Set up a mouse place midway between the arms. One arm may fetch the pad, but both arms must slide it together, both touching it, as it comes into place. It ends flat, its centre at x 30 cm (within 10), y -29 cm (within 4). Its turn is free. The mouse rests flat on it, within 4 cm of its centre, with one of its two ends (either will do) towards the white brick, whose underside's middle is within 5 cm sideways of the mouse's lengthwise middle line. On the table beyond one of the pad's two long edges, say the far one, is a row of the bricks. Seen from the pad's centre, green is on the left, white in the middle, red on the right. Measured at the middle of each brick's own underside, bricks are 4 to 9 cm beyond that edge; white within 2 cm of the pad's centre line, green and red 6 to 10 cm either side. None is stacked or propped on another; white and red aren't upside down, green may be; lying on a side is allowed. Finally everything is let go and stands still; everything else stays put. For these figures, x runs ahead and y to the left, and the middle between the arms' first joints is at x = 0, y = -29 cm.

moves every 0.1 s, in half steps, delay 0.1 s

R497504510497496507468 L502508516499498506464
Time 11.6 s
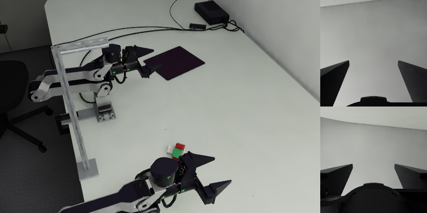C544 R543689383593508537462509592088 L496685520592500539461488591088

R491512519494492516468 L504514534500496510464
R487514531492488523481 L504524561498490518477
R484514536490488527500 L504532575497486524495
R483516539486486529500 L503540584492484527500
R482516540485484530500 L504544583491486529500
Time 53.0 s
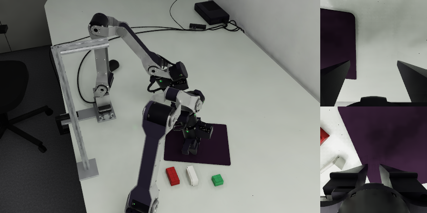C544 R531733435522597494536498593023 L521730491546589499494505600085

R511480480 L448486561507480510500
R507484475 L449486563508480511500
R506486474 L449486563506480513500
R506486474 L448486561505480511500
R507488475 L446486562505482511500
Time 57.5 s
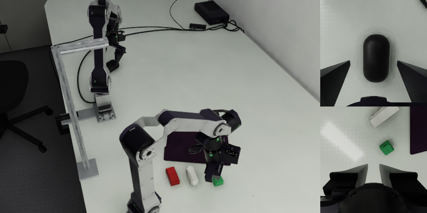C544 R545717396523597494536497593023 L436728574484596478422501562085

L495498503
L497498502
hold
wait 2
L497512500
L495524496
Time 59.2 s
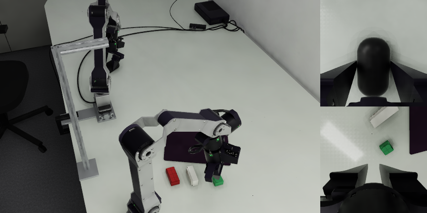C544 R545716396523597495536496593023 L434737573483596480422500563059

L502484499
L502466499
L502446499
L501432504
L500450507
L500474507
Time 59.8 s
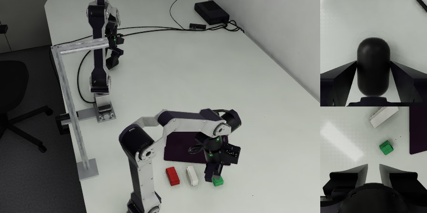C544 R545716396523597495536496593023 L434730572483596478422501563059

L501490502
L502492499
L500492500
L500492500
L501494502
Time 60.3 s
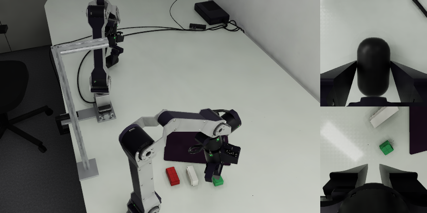C544 R545716396523597495536496593023 L434728572483596478422501563059

hold
hold
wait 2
L512500486499508498490
L524500471499518498490
L540500452500530500490
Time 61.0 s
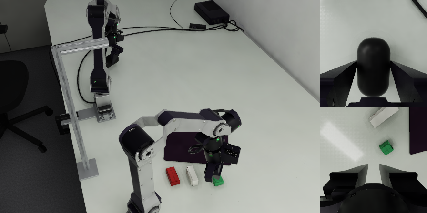C544 R545716396523597495536496593023 L435727571483596479424501565059

L549500444502534499490
L552500442502538499490
L552500442503538500490
L552500442503538500490
L552500439502540499490
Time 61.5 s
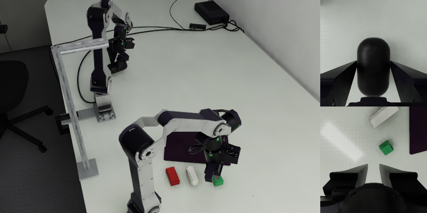C544 R545716396523597495536496593023 L446727558479596484444502583059

L553500440502540499490
L553500440502540499490
L553500440502540499490
L553500440502540499490
L552500439502540499490
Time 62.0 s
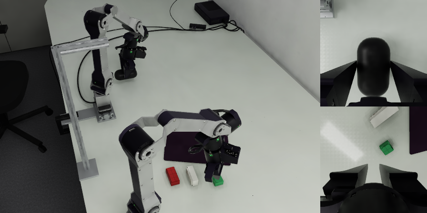C544 R545716396523597495536496593023 L457727544475596491473502596059

L552500439502538499490
L551502437502538499490
L553502436500540500490
L553502436500542500490
L551500437500540500490
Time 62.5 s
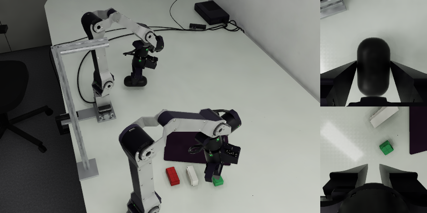C544 R545716396523597495536496593023 L470726530474597500503500600059

L549500434498540501490
L549500434498540501490
L550502435498540501490
L551502437498540501490
L550502435498540501490
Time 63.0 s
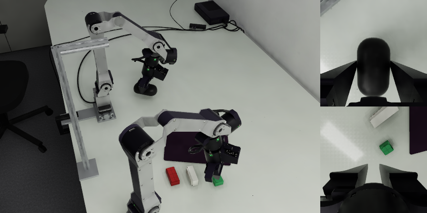C544 R545716396523597495536496593023 L481726516477597508533500594059

L550502435500538500490
L550504435501538502490
L550504435500540503490
L550504435500540503490
L548502437501538502490
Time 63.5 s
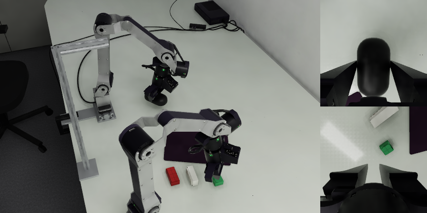C544 R545716396523597495536496593023 L493725502481597514560500580059

L548502437501538502490
L549504438501538502490
L549506438501538502490
L549506438502538503490
L548504437502538503490
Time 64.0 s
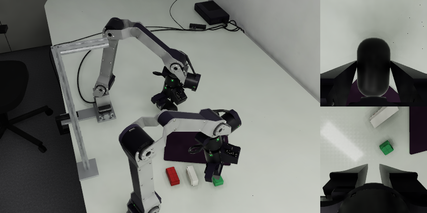C544 R545716396523597495536496593023 L505725488486597520581500558059

L550504435501538502490
L550506435501538502490
L551506437501536502490
L549506438501536502490
L549506438503536500490
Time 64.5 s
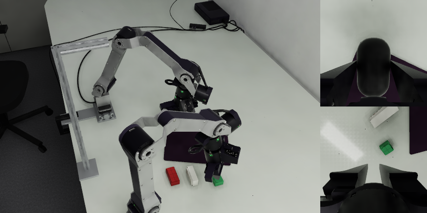C544 R545716396523597495536496593023 L517724473492597524595500530059

L548506437503536500490
L550508435501536502490
L551510437501536502490
L547514442502532499490
L530514459502520499490
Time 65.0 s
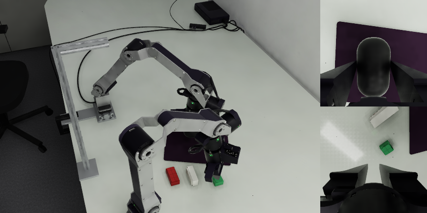C544 R545716396523597495536496593023 L529724459500597525600500500059

L518526473501514502490
L513534481502512503490
L513536481503512500490
L510528486502508499490
L506524491
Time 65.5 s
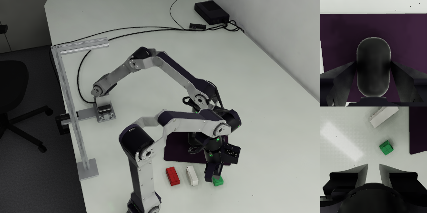C544 R545716396523597495536496593023 L533729454502596526599501489059

L503524498
L502524499
L500524500
L500524500
L500524500
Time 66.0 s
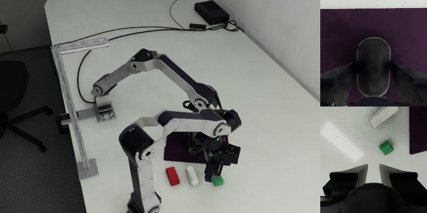C544 R545716396523597495536496593023 L534733453503597526599500488059

L497524500
L498518501
L500510500
L502508499
L502506499
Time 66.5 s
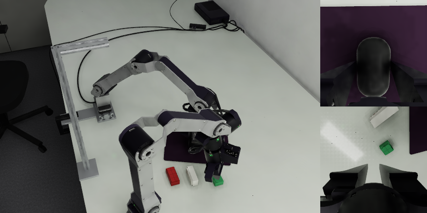C544 R545716396523597495536496593023 L533735453503597526599500488059

L500506500
L500506500
L500504500
hold
hold
hold
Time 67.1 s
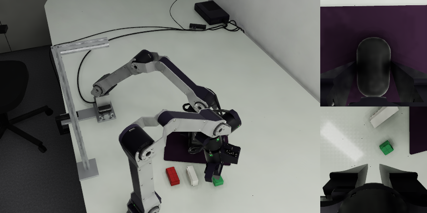C544 R545716396523597495536496593023 L534736453503597526599500488059

hold
L499502498500500500526
L499502498500500500526
L499500498500500500522
L500500500500500500505
hold
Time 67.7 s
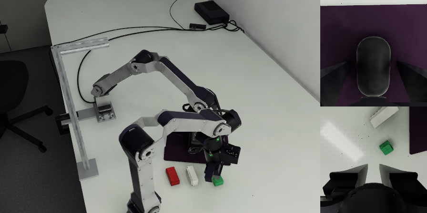C544 R545716396523597495536496593023 L534736453504596526599500487083

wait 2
L500484497
L499470496
L498448494
L500434493
L497432510
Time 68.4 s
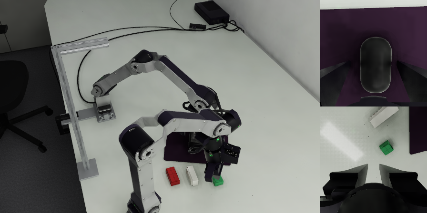C544 R545716396523597495536496593023 L533732453502596527599502487083

L491440529
L484456550
L478470567
L479476571
L480476568
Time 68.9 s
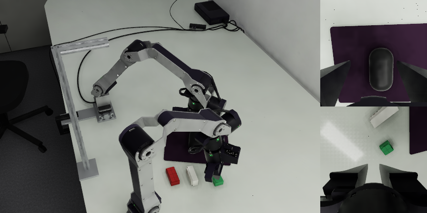C544 R545716396523597495536496593023 L529722461503596527599501486083

L488482545
L490484539
L490486539
L490486541
L495488531
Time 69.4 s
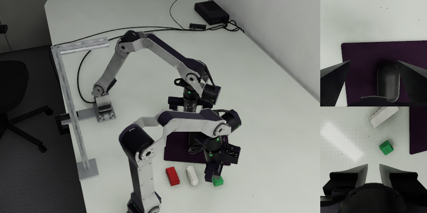C544 R545716396523597495536496593023 L526719471502596527599501486083

L496490525
L495492521
L495492521
L497492520
L497492520
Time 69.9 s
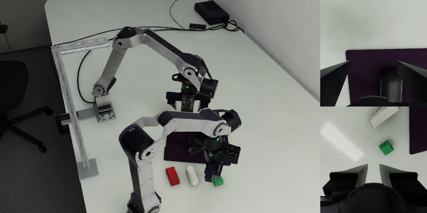C544 R545716396523597495536496593023 L524718476503596526599501487083

L497492520
L498494518
L501496512
L502496506
L502496503
